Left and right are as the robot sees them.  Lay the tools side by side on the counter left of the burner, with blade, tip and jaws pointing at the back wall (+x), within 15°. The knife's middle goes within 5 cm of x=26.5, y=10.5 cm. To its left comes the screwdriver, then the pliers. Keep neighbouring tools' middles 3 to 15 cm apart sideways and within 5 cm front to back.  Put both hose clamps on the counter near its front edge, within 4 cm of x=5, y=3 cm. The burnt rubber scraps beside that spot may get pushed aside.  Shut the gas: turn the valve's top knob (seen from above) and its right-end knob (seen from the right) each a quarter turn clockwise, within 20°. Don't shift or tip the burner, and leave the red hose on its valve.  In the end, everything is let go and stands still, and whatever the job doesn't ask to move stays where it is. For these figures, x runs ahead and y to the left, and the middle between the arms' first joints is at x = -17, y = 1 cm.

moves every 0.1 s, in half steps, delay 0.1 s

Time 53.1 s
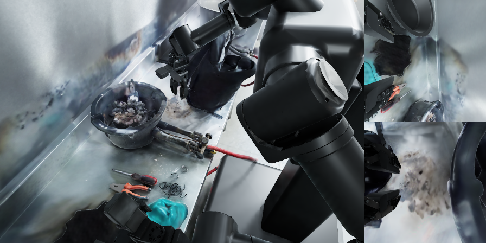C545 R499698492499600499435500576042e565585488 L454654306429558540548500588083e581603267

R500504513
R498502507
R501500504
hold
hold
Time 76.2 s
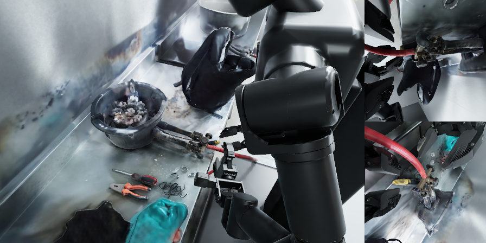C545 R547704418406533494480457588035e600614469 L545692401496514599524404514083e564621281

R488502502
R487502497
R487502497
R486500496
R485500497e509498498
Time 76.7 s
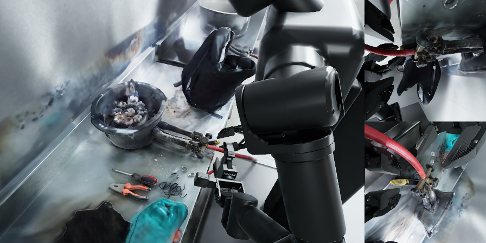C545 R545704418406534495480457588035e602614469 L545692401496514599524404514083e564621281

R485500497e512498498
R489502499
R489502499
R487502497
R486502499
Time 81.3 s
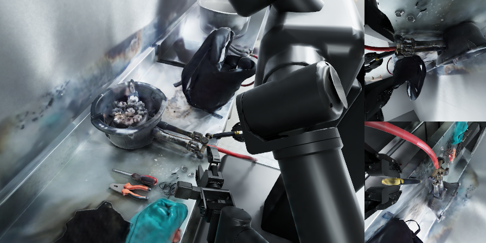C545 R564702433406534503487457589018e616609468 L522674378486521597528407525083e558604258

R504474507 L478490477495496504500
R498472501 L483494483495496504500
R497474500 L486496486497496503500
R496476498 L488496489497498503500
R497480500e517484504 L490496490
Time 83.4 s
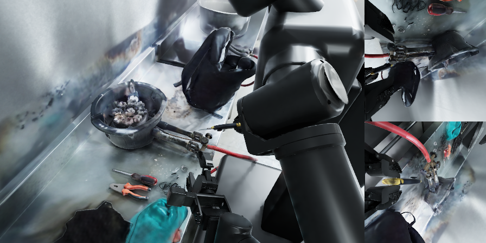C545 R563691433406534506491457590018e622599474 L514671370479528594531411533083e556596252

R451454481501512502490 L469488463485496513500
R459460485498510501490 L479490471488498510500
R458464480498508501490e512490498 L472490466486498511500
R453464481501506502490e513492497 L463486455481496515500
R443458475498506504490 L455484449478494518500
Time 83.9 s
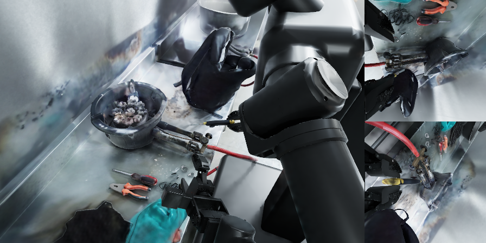C545 R552682429407533514497455589018e622597475 L505669361472538588539421547083e553587247

R441462473497504503490 L460484448479494515500
R439468470495500504490 L460484448479496515500
R435470468495498507490 L458484449480496517500e497454487
R435476468497496505490 L458486449480496517500e510460490
R435480465497492505490 L455486446479494515500
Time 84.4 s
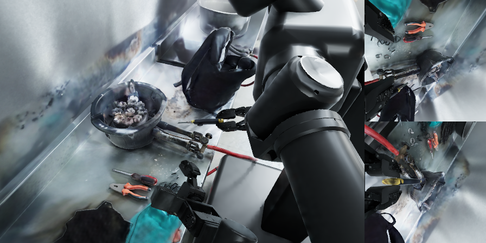C545 R538674422406531512498457590018e621599474 L494665348461548578547437562083e549575243

R434484464498490504490 L454486447479494515500
R434488464498490504490 L454486447480494517500
R434490464498490504490e492526484 L454486447480494517500
R435494463500490503490e491528479 L454486447479494515500
R437500464503492503490 L452486449481496515500
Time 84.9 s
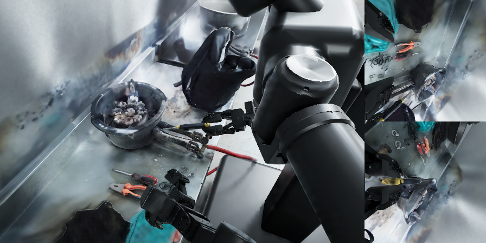C545 R523672412404529503490458590018e618605471 L482661334450556566550457575083e553568241

R435504463501494502490 L451486447481496515500
R435512465503498500490 L450488445479494515500e525494502
R439520467 L451486447479494515500e525498502
R440526469504504499490 L448484450483494517500
R442530470504508499490 L446484451483494517500
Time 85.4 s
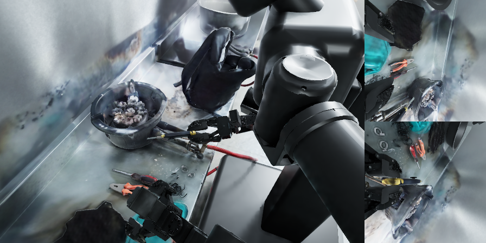C545 R508676403404528502489455589018e612615462 L470658322440559554551476583083e557566241

R442534470503510497490 L447488445481494515500
R444540473503512497490 L448486447483496514500
R445542478503516497490e471546420 L450490448482496512500
R447544476503518497490e468542415 L452490451482494512500
R449546480502520496490 L464492465488496510500e504508502
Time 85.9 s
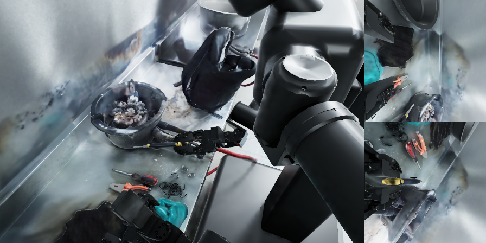C545 R493687395406530516500454589018e602627442 L456655309430558541549497587083e557566242

R449548480503520497490 L475494476492498506500e504510502
R449548482503522497490 L487498487
R453550481503520497490 L495500494
R471532490503512497490 L497500497
R478530495503512497490
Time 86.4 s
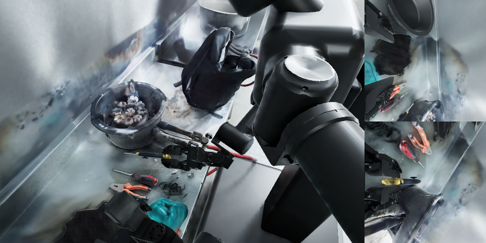C545 R483696390410532530512452587018e592632425 L454654307429558540548499588083e557566242

R476532493502514499490
R473530486499512498490e444500461
R485520497502506499490e457500489
R487516497503502500490
R491516492500504500490
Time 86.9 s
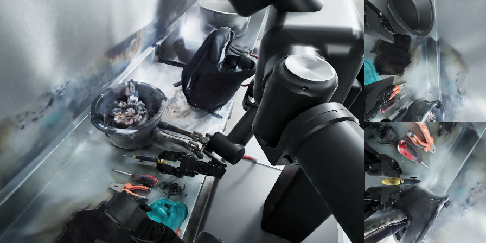C545 R479702390413532538519450585018e582632418 L454654307429558539548500588083e557566242

R492516494
R492508496503502500490
R492498494503500500514e462496511
R489490486501496502512
R496492485500498500521
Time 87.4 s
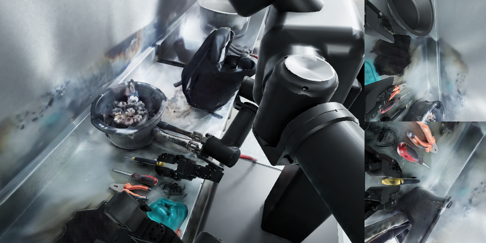C545 R478704389415533540521450584025e574631418 L454654307429558539548500588083e557566242

R497494484500500500515
R494494484501498502510e462492511
R490492488
R495496494
hold
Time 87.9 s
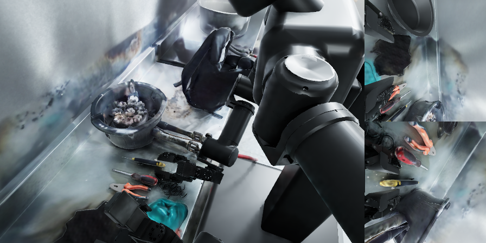C545 R478703386414533540520450584040e569630419 L454654307429558539548500588083e557566242

Re507502496
Re507502496
Re507502496
R502502496494500502493
R504502492488500502493
R507506489486500501491
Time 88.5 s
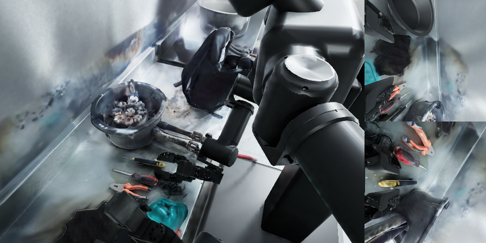C545 R477703385414533538521455587035e570630419 L454654307429558539548500588083e557566242

R508506488484500503495
R508506488487500503500
R508508491491500502500e521504491
R512504493493500501500e523504494
R519502495494502499500
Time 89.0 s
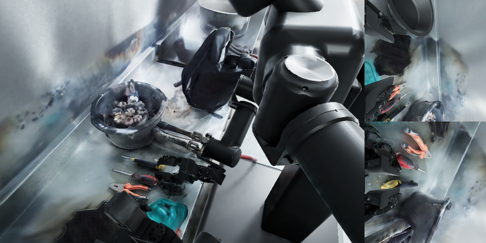C545 R480704382413535535522463590031e573631420 L454654307429558539548500588083e557566242

R525490495496500501509
R529484497496500501509
R523488497496500501507
R530478496493498501505
R541466500491498502500
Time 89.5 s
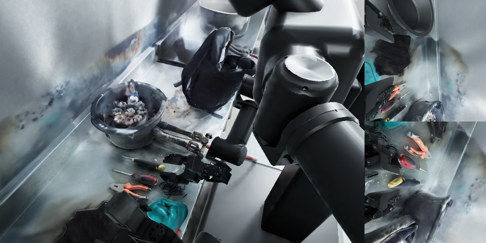C545 R485700382413535534522467592039e578632423 L454654307429558539548500588083e557566242

R531478500e542502520
R512492493e526502497
R504502499
hold
hold
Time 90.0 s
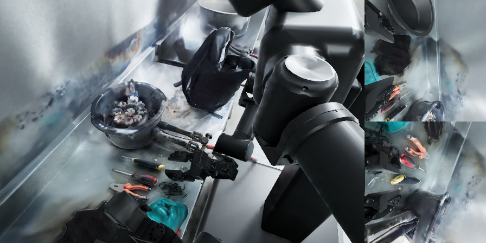C545 R489697383412535533522469593041e584632429 L454654307429558539548500588083e557566242

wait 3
R508492504
R516484507503498500500
R537468516511486504500
R551454518518476506500
R558452520521472506500e556484578
R552448516521472506500e556478571
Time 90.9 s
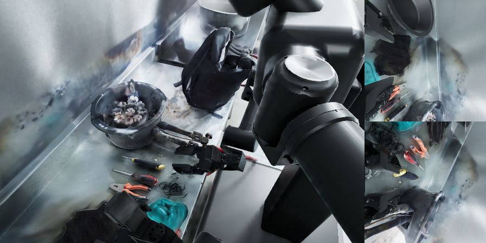C545 R497689387407528524510459591041e589629440 L454654307429558539548500588083e557566242

R558458520521474503505
R553458521522472505505
R552460516522470505506
R552462519522470505500e530458571
R553466521523470502500e532454570
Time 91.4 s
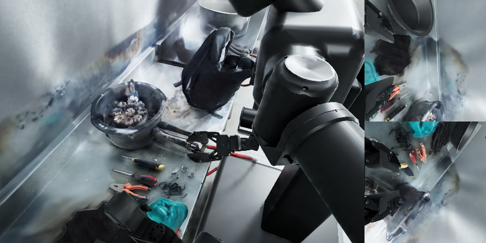C545 R512678393402521503489439578047e599620461 L454654307429558539548500588083e557566242

R557472525523472499500
R557476525522472498505
R555480529523470497505
R555488532523470494505
R553494536523472494500
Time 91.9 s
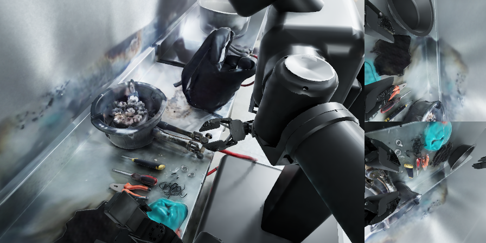C545 R525673400404525484471426561052e603607475 L454654307429558539548500588083e557566242

R550504539525474495500
R548514543526474497500
R545524546527474498500
R539532548527474501500
R532542549528476508500
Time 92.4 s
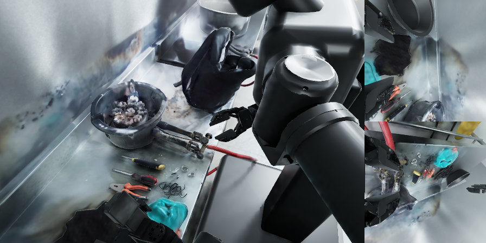C545 R536677410410531468459416534053e606594485 L454654307429558539548500588083e557566242

R525546549527478511500
R515532531518488506500
R512528527515490506500e507502496
R510528525516488510500e506508495
R511536532518490509500
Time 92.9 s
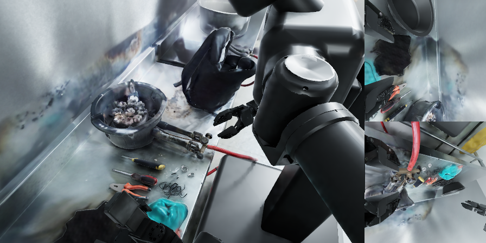C545 R540685418413530462463408513053e606592486 L454654307429558539548500588083e557566242

R505522519509494505500
R504516515508494504500
R503514513508494506500
R503516513508496506500
R503516510507496505500
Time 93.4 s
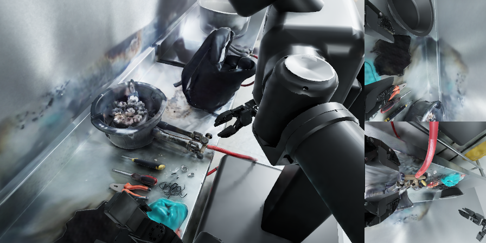C545 R541689422413528460468405504053e606594485 L454654307429558539548500588083e557566242

R505514509507496505500
R505514509508496504500
R505514509508496504500
R506510508504496502500
R504506505
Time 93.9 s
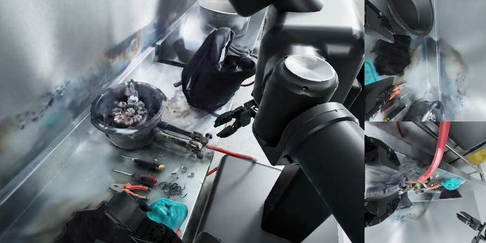C545 R541692424413527459471404497053e605596484 L454654307429558539548500588083e557566242

R503502500
hold
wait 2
R491502495500500500496
R480506491
R473506489500500500494
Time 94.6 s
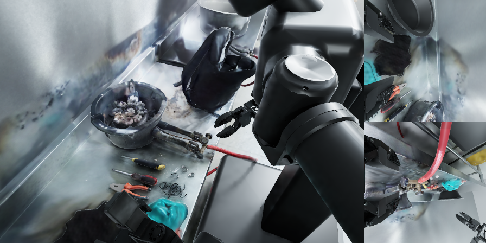C545 R540693423414528458471404498051e604597483 L454654307429558539548500588083e557566242

R472506492501500502495
R475504495
R481504495
R484504500
R486504499
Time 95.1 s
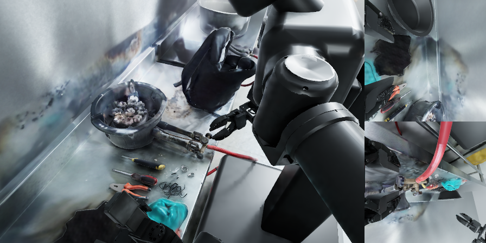C545 R535694421414527458471404497047e603599482 L454654307429558539548500588083e557566242

R486504499
R485504497
R487504500
R491502502500502500476
R495502504500502500476
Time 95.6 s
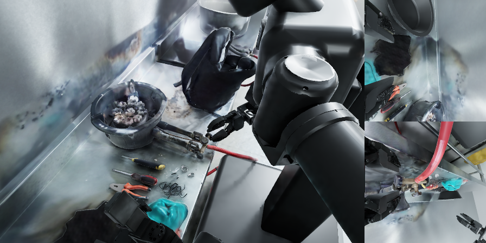C545 R533695420413527458471404497042e602600482 L454654307429558539548500588083e557566242

R497500503500502500480
R496498501500500500490
R496498501500500500490
R496498501500500500490
R497498500494504487490
R497500500489506470490
R497500500486506465490
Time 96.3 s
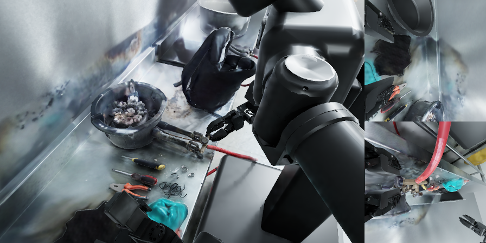C545 R533695420416535459461408502033e602597484 L454654307429558539548500588083e557566242

R497498500486504465490
R497500500485504463490
R497500500485504466490
R497500500485506466490
R498500501486506465490
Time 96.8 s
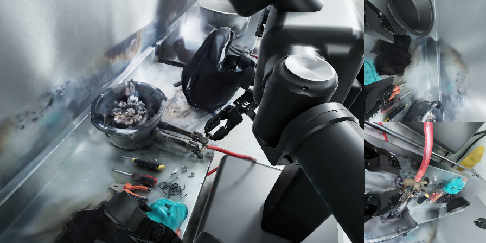C545 R534696420429554456434427516033e602588489 L454654307429558539548500588083e557566242

R500500500486504465490
R500500500486504465490
R500500500486504465490
R500500500486504465490
R500500500486504465490
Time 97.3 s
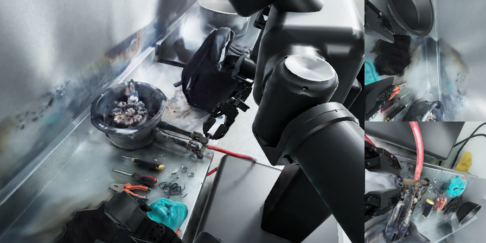C545 R534696420447569451415455528033e601583491 L454654307429558539548500588083e557566242

R500500500488504466490
R500500500488504466490e498500501
R500500500486504465490e497504500
R500500500485506466490
R500500500485506466490
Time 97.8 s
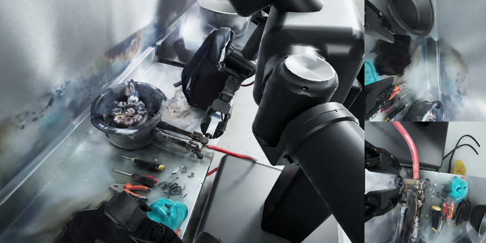C545 R534696419468576443407488536033e599583492 L454654307429558539548500588083e557566242

R501500502486506465490
R501500502486504465490
R503500500486504465490
R503500500486504465490
R501500502492502481490
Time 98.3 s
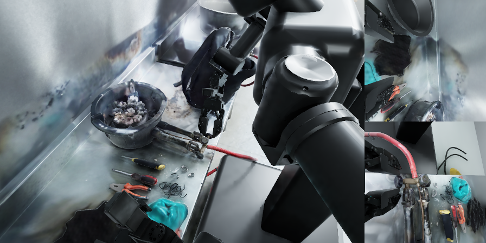C545 R535696419490575435411523540033e594585491 L454654307429558539548500588083e557566242

R501500502498500494490
hold
hold
R503500500500500500518
R503500500500500500518
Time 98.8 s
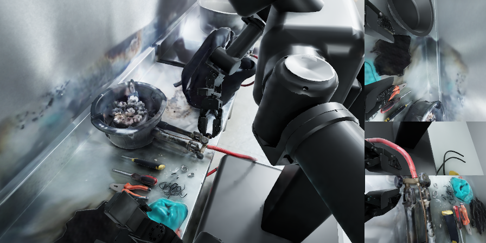C545 R535696419492575434412525540035e593586491 L454654307429558539548500588083e557566242

R502500499500500500515
R502500499500500500507
R501490504500498500500
R500478510501496502500
R496462508504486507500
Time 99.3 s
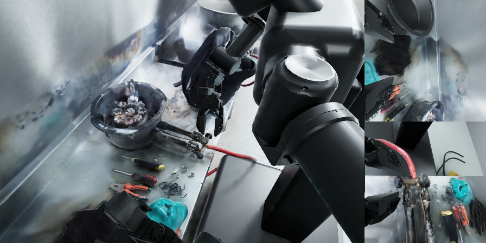C545 R535694420492575434411525539050e593585492 L454654307429558539548500588083e557566242

R491448502506476513500
R487448490507472518500
R483456483508470519500
R486462473507468518500
R482466468507468518500
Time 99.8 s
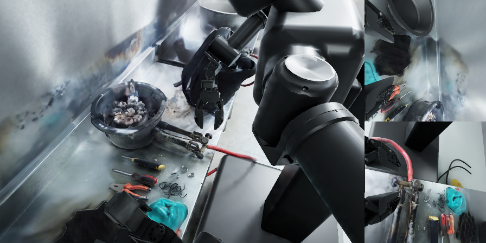C545 R533683418498578438402510516050e593581493 L454654307429558539548500588083e557566242

R483480470506478513500
R488490476504490507500
R494498484503494503500
R497498484501494502500
R497500484500494503500
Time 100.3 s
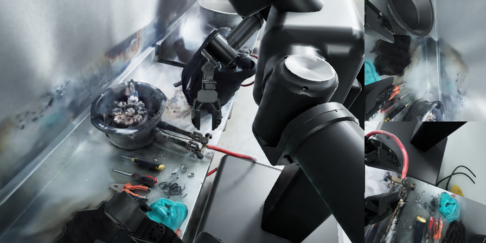C545 R529680413500580440400503504050e590582493 L454654307429558539548500588083e557566242

R496500485501494504500
R497500487503494503500
R499500493
hold
hold
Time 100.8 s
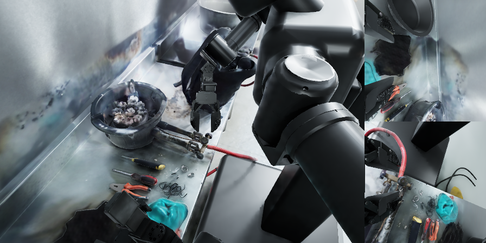C545 R529679411500581441400500501050e588584492 L454654307429558539548500588083e557566242

hold
R502512493
R503520487
R503524485
R504524486
R504520489
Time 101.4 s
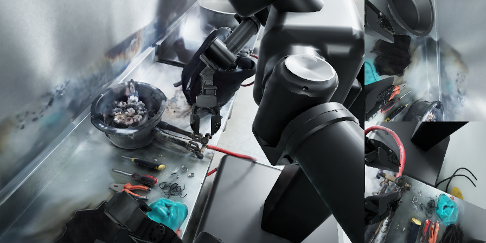C545 R529683408500581441400500500050e586586491 L454654307429558539548500588083e557566242

R504518492
R502514496
R502512493
R501514492
R502516490
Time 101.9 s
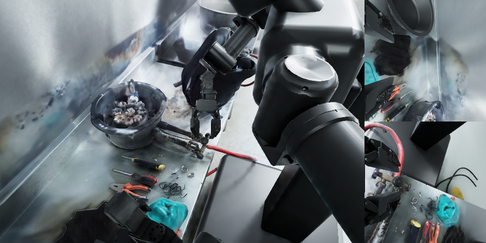C545 R529686405500581441400500500050e585588490 L454654307429558539548500588083e557566242

R502512496
R502506499499502498472
R501504502500502500472
R502502499500500500477
R502500499500500500490
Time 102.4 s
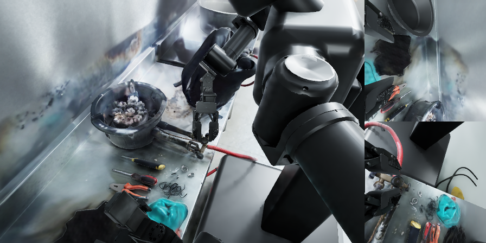C545 R529687405500581441400501501033e585589490 L454654307429558539548500588083e557566242

R502502499500500500490
R502502499500500500490
R500500500500516503490
R500500500499532506490
R502500499501538507490
R500500500501538507490
R500500500499538506490
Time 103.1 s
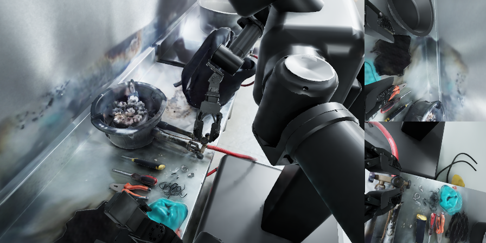C545 R528687405481580443404496526033e591588491 L454654307429558539548500588083e557566242

R500500500499538506490
R500500500501538507490
R500500500501538507490
R498500501501538507490
R498500501501538507490e528518487
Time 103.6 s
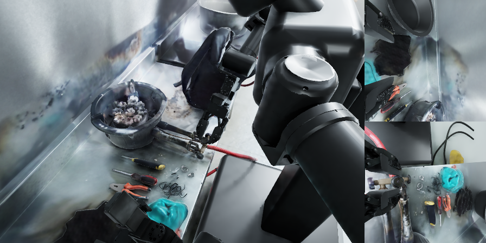C545 R528687405458578454419490557033e598588489 L454654307429558539548500588083e557566242

R498500501501538507490e529522484
R498500501501538507490
R497500503501538507490
R497500503501538507490
R497500503501538507490
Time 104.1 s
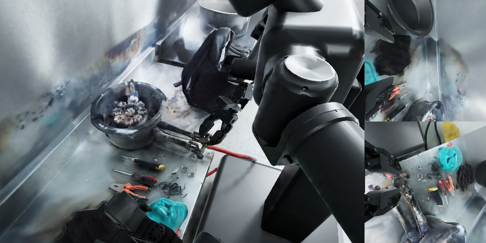C545 R528687406439575475447485583033e603595484 L454654307429558539548500588083e557566242

R497500503501540507490
R498500504499540508490
R498500504499538508490
R498500504499538506490
R497500505499540506490
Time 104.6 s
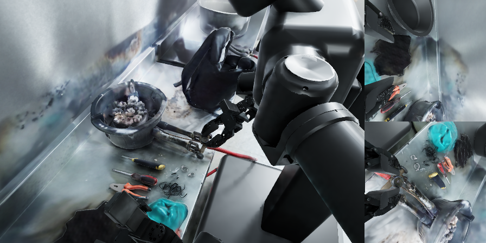C545 R528687406430571495476482595033e607603477 L454654307429558539548500588083e557566242

R497500505499540508490e528542449
R497500505499540508490e528542443
R497500505501524504490
R498500504501508502490
R495500504
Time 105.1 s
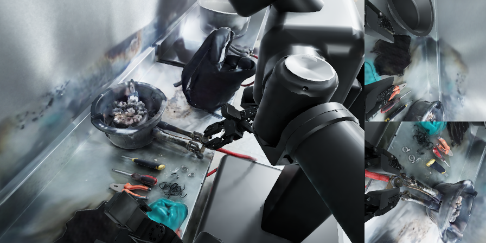C545 R528687406428568512500482598033e612611468 L454654307429558539548500588083e557566242

R495500504
R495500504
R495500504
R497500503
R497500503
R495500504500500500518
R494502505500500500518
R495502504500500500515
R500502503500500500507
